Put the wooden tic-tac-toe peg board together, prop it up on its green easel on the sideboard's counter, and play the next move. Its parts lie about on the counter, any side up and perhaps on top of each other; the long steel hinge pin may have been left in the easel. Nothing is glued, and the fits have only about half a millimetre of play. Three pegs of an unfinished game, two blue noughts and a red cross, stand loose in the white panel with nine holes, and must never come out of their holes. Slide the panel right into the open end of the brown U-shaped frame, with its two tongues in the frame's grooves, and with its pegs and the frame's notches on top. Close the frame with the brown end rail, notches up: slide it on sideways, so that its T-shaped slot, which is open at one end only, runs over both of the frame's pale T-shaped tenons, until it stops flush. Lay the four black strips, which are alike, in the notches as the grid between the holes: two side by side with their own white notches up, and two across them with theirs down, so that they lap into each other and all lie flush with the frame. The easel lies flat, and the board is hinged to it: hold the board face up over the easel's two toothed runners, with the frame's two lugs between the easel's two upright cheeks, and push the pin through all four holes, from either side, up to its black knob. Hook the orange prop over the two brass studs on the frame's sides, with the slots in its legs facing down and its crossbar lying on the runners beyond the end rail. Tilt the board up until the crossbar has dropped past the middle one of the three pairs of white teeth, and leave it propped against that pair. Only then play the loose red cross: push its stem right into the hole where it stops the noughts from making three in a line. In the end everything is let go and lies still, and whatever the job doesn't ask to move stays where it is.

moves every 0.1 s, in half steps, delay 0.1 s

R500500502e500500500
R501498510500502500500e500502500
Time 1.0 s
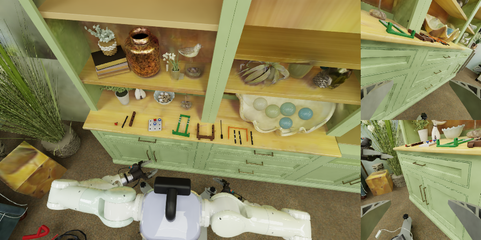C557 R550804326425525561566518573079e616709262 L463800353583520552556461427078e378714291

R501498522500506502500e500504502
R502494534500510502500e500506504
R501494542500512502500e500506504
R501490552500514504500e498508506
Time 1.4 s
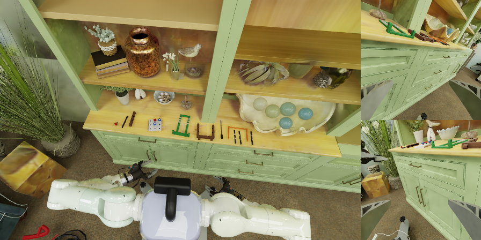C557 R550804332429525566570518569079e616710262 L463800353583520552556461427078e378714291

R502490560500516506500e498510508
R502488566500518506500e498512508
R500486570500520506500e499510510
R500482574498520506500e499510512
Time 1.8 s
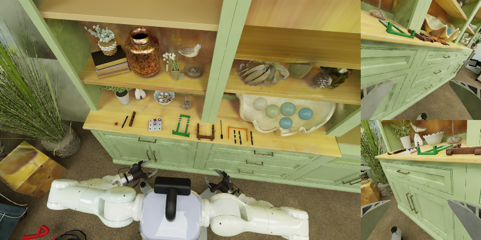C557 R552802346437522575578521559079e616712264 L463800353583520552556461427078e378714291

R499480576496520508500e499510514
R499478580498520508500e499512518
R495480578496520508500e497512522
R495478576494520508500e497510524
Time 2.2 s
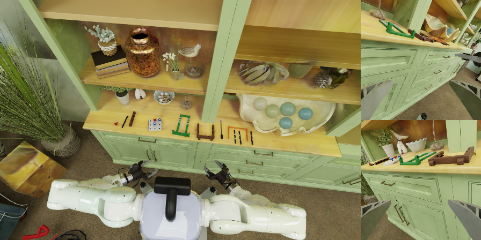C557 R552799362448522583585527546079e616714268 L463800353583520552556461427078e378714291

R490476575495518510500e498508526
R488476575493516510500e498508528
R486476571490516509500e498504530
R484474565490514507500e498500534
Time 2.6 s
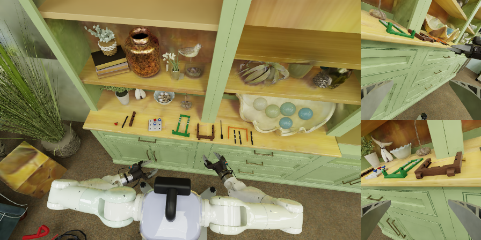C557 R552795377459524588588535532079e615715273 L463800353583520552556461427078e378714291

R478474559490512507500e498496536
R477476555488512507500e498494536
R475476548486508505500e498490536
R474476542486506501500e498484536
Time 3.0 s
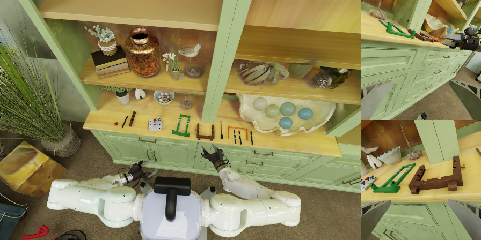C557 R548791388466531589589541520079e615714280 L463800353583520552556461427078e378714291

R476476535486506499500e498480538
R476476528486506499500e498476536
R481478521484504497500e498472534
R483480515484502493500e498468532
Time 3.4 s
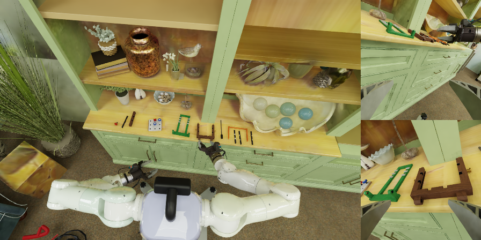C557 R545787394471542586590541511079e615710287 L463800353583520552556461427078e378714291

R489478511485502491500e498464528
R492478502485502489500e498462526
R502480498485502487500e497460520
R506480494485502487500e497458516
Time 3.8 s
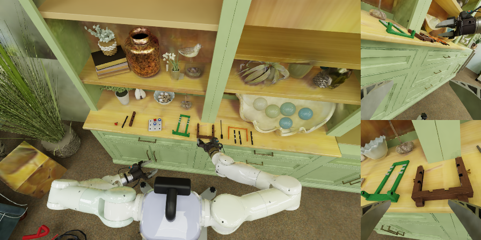C557 R544784395477554581594535504079e614702292 L463800353583520552556461427078e378714291

R513482491485502485500e497456514
R517480487487502485500e497456510
R523480485489502485500e498456504
R527482482489502483500e498458502
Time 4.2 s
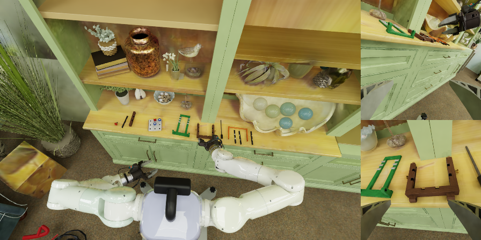C557 R549781392485564575597525499079e614694294 L463800353583520552556461427078e378714291

R531480480487504483500e496460500
R531480480489504485500e498462496
R533480480491504485500e498464494
R533482478491504485500e498466492
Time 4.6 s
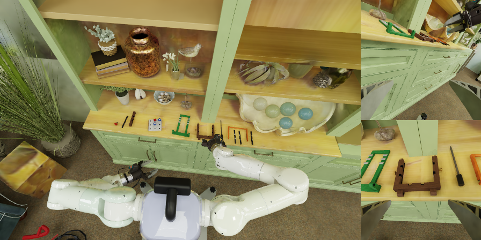C557 R556778388495572569599513494079e613686294 L463800353583520552556461427078e378714291

R531482480493504486500e498470492
R529484482493504488500e497474490
R525486482493504490500e497478490
R521488485496502492500e497480490
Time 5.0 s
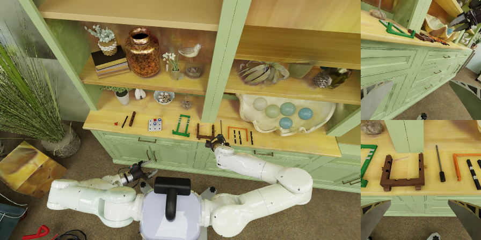C557 R562775384504575566599504490079e613681292 L463800353583520552556461427078e378714291

R517490487496502494500e500484492
R513494489496502494500e500490494
R508496496e500494498
Re500496498
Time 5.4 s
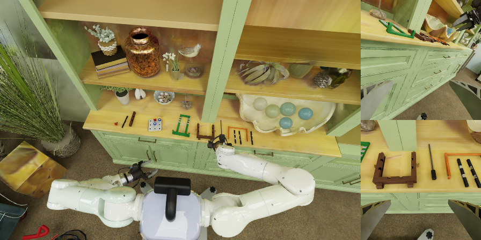C557 R565773382507577564599500489079e613679291 L463800353583520552556461427078e378714291

hold
hold
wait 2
L491492515496494506500
L482484527493488512500
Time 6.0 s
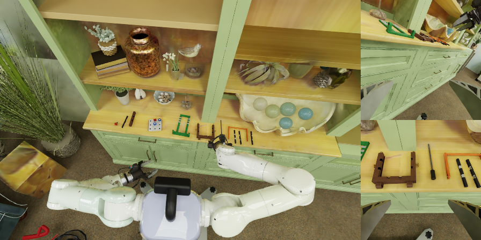C557 R565773382507577564599500489079e613678291 L463801354582522553557460428078e378712289

L471466546493482518500
L463460554489480523500
L454446569488474527500
L445438581486468531500
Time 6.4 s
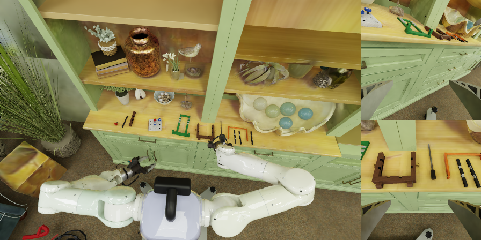C557 R565773382507577564599500489079e613678291 L455795364568541561574465442078e375702284

L443432588486466535500
L445430589486466535500
L449428589486468533500
L451428589486470533500
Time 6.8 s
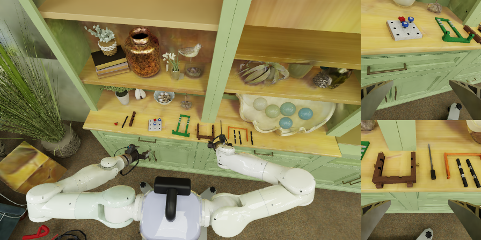C557 R565773382507577564599500489079e613678291 L442785381537565567593481468078e375694280

L463434580490474529500
L476442570491478523500
L485458553493484516500
L489462547497488514500
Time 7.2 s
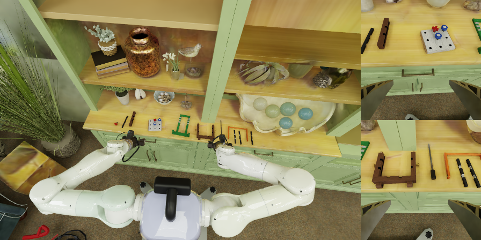C557 R565773382507577564599500489079e613678291 L434776394512576564599497486078e375698286

L496480526498494506500
L505490514
hold
hold
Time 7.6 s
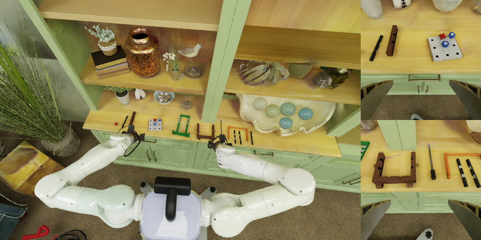C557 R565773382507577564599500489079e612678291 L433773397508576564599500488078e376700291

hold
R497510518500500500460
R496520536500498500460
R499528554502498500463
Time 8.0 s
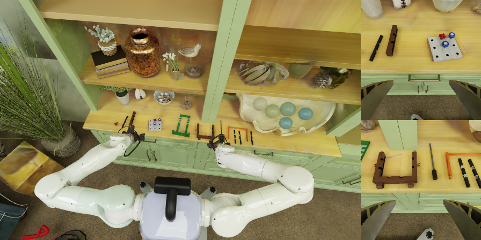C557 R564775385506577564599500490046e611677295 L433773397508576564599500488078e376700291

R500534562502498500482
R501530554500498500493
R501524544
R501526550
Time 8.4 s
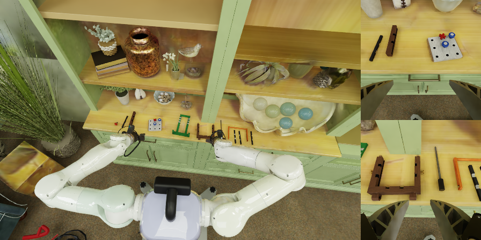C557 R563781395505577564600501491029e605677306 L433773397508576564599500488078e376700291

R498532560502498500500
R499530558
R501528552
R500516530
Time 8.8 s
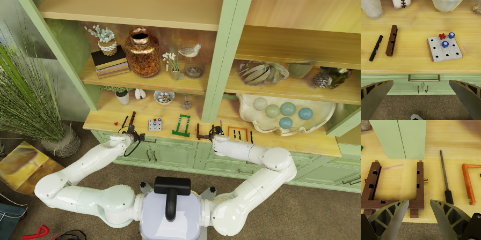C557 R562787406504577564600501493029e601679313 L433773397508576564599500488078e376700291

R501504512
hold
R502498504
hold
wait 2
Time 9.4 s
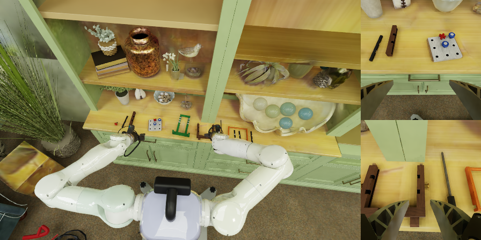C557 R563788407504576564600501492029e599680316 L433773397508576564599500488078e376700291

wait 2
R502512504
R502522508
R503528510
R501522510
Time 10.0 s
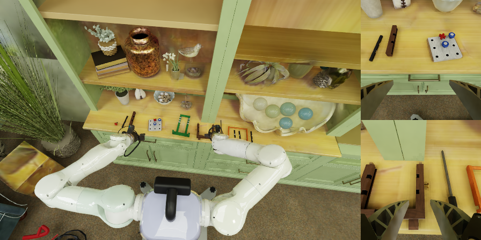C557 R563791409504576564600501492029e598682317 L433773397508576564599500488078e376700291

R500522508
R501522510500498498500
R503522510
R500514506
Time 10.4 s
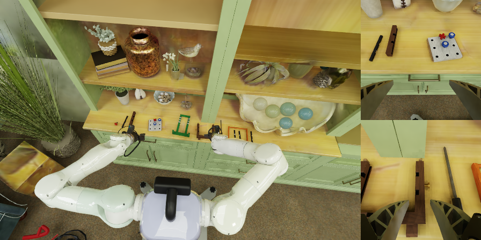C557 R563796411505576564600500493029e597684320 L433773397508576564599500488078e376700291

R500514506
R498516506
R500512504
R500504502
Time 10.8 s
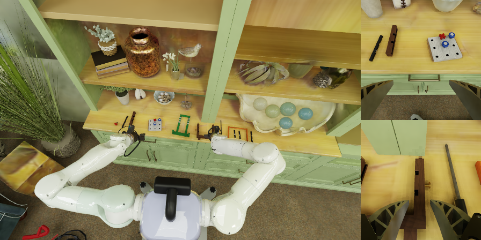C557 R563799411505576564600500493029e596686321 L433773397508576564599500488078e376700291

hold
R498500502500500500471
R498500502500498500471
R500500500500500500485
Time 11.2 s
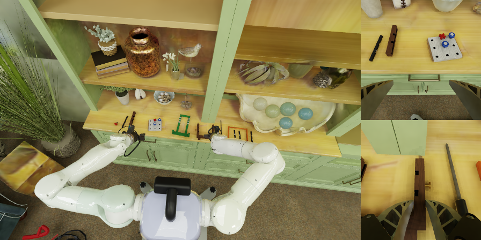C557 R563799412504576564600500493015e595686321 L433773397508576564599500488078e376700291

R502500500500500500486
R502500500500500500486
hold
R502488500
R502476500
R498472500
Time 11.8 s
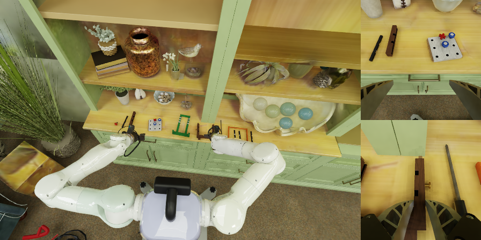C557 R564796412505576564600500493015e596685321 L433773397508576564599500488078e376700291

R498472500
R498472500
R500474500
R498484500
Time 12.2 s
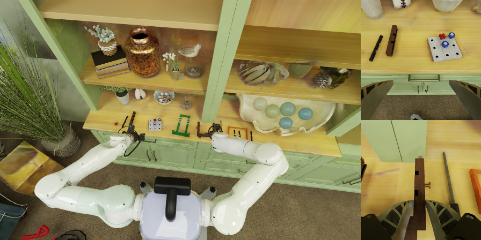C557 R564791412505576565600500493015e597682319 L433773397508576564599500488078e376700291

R498494500
hold
hold
R477488489 L506504508500508500460
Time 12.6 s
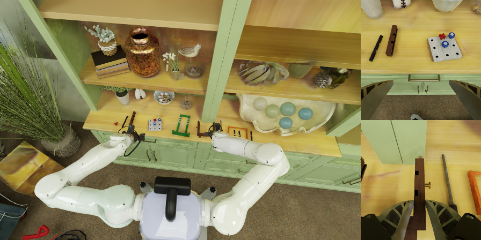C557 R564791412505576564600500493015e597681318 L433773397508576564599500488078e376701291

R457474479 L513510517500518500460
R422458469500496502490 L516518527502526500460
R402450462500494502490 L518522531502530500460
R383452459500492502490 L511522523500526500467
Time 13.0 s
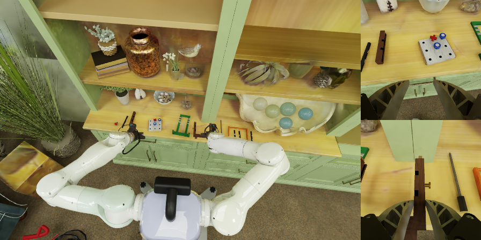C557 R551784405504577564600500493015e595678320 L437776402520575563596499470016e377702293

R375460459502492500490 L509518519500520500484
R384476469502494500490 L511516519502520500500
R396488474500494500490 L515516523502524500500
R423498483 L513516523500522500500
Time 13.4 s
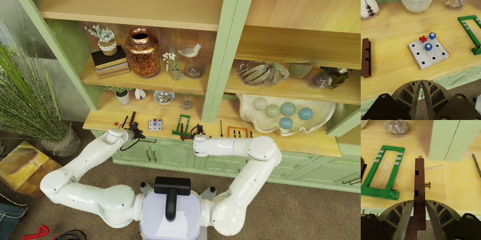C557 R530778399503576564600500497015e586675326 L440779406531575559589499455000e378704297

R437502490 L511516521500520500500
R433506490500496500490 L513516521502522500500
R419506487 L511516521502522500500
R425506488 L513516523500522500500
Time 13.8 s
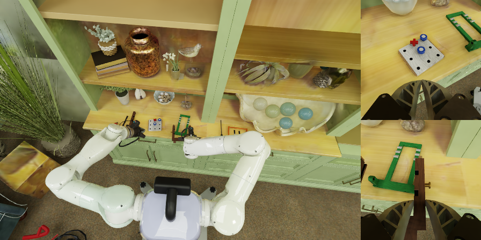C557 R516779396501576564600499499015e577676332 L443782410540574554581499441000e380707302

R437506492500496502490 L513516523500522500500
R434508494 L513516523502520500500
R423514493500496500490 L513516521502520500500
R397530494 L515516521500522500500
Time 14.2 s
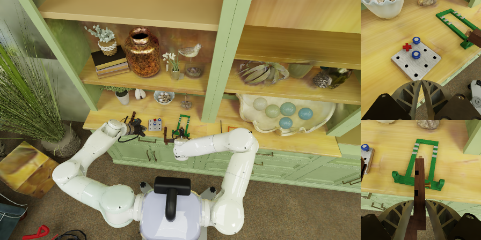C557 R502781394499576564600500501015e565680337 L446784414549573547571499429000e384709309

R386544499500496500490 L516516525500524500500
R384560503500494500490 L516516525502522500500
R394566510 L513516521502518500500
R419558511500498500490 L515518523500524500500
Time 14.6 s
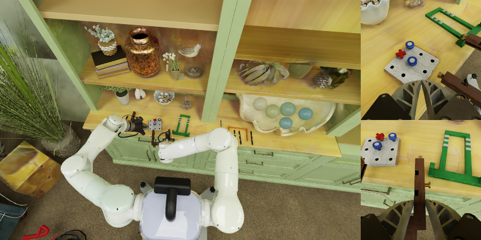C557 R480792395498576564600499504015e548689341 L449787418556572540558499419000e390712318

R438546510 L520522531502530500500
R470524508 L520520531502528500500
R490508503 L520520525500522500500
L511512515500512500500
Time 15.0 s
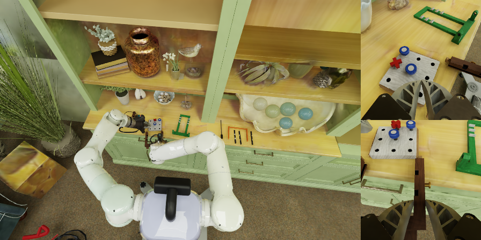C557 R472797396498577564600500504015e538695342 L452791423564571529541500409000e398714327

L506506506
hold
hold
hold
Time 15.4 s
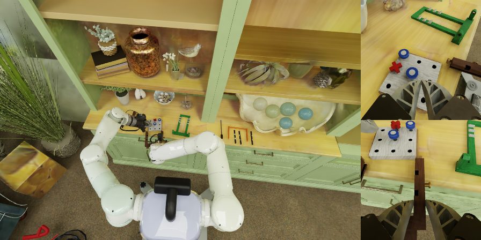C557 R472797396498576564600499504016e538695342 L453791424564572527539500408000e402715330

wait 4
L500512500
L500522500
L500528498
L500524498
L502518500
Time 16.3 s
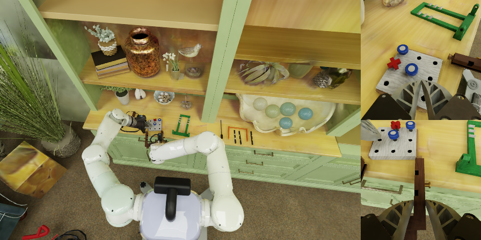C557 R472797396498576564600499504016e538696342 L453795424564572527539500408000e404716331

R500502504496498500490 L502516500
R500502508494498500490 L502516500
R503500512494500502490 L500518500
R500500508 L500514500
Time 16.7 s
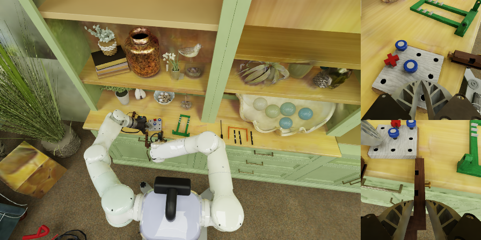C557 R472798398496578562600500506016e539696342 L453798424564572527539500408000e405717331

R502500508 L500512500
R500502508 L502512500
R500502508 L502510498
R500502508 L502506498
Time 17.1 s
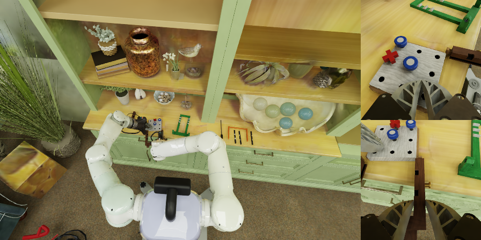C557 R473798399496579562600500506016e540696342 L453800424564572527539500408000e406718332

R498502508
R498500508
hold
R498500502
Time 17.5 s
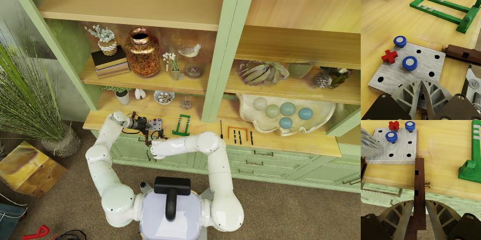C557 R473798401496579562600500506016e539696342 L453800424564572527539500408000e406718332

R498500504
R498500506
R498500508
R498500506
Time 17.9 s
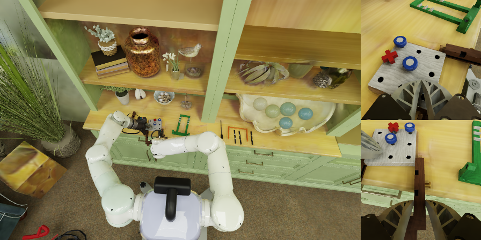C557 R473798402496579562600500506016e539696342 L453800424564571528539500408000e406719332

R498500506
R496500506
R496500506
R498500504
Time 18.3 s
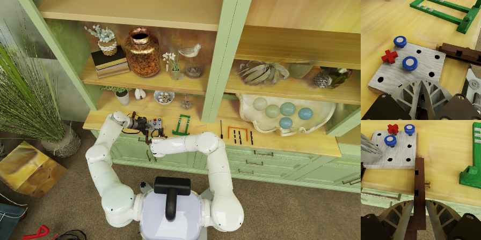C557 R472798404496579562600500506016e539697342 L453800424564571528539500408000e406719332

hold
hold
hold
R498502502
R498504506504502502490
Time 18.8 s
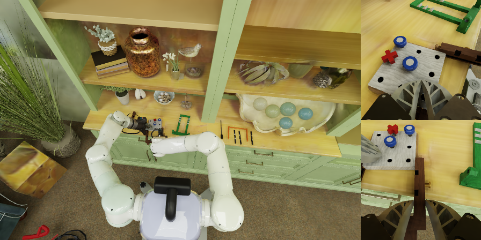C557 R472798404496579562600500506016e539697342 L453800424564571528539500408000e406719332

R497502516
R497502524
R499500522
R499500520
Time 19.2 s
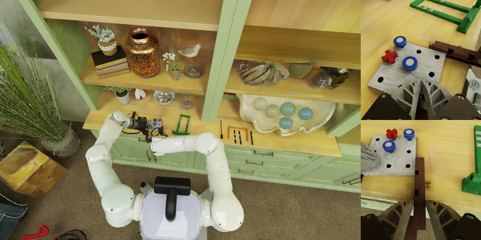C557 R472799408496578563600501505016e538698341 L453800424564571528539500408000e406719332

R499500524
R499500524
R499500522
R497500522
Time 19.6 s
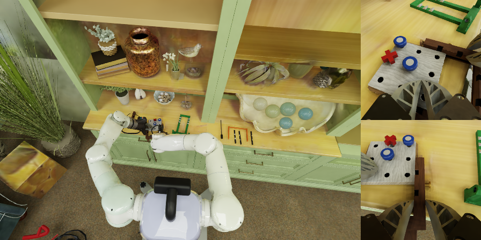C557 R472799413496578563600501505016e536699341 L453800424564571528539500408000e406719332

R497500522
R499500514
R499500512
R499500514
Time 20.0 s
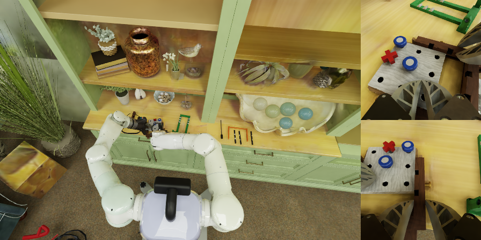C557 R472799416496578563600501505016e535700341 L453800424564571528539500408000e406719332

R499500516
R499500514
R499500514
R499500512
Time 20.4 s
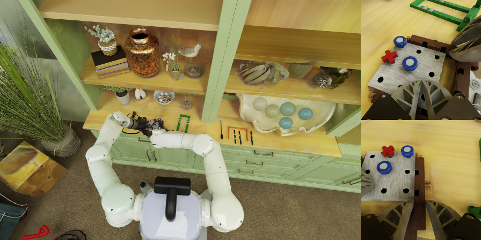C557 R472799419496578563600501505016e534701341 L453800424564571528539500408000e406719332

R499500510
R499500510
R499500510
R498500508
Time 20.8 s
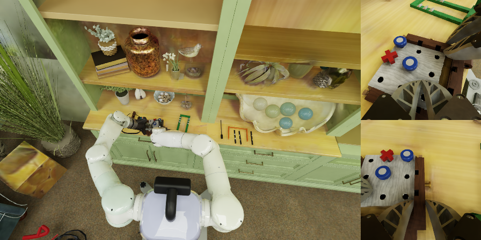C557 R471799422496578563600501505016e533702341 L453800424564571528539500408000e406719332

R498500508e502514500
R498500508e502514500
R498500506
R498500506
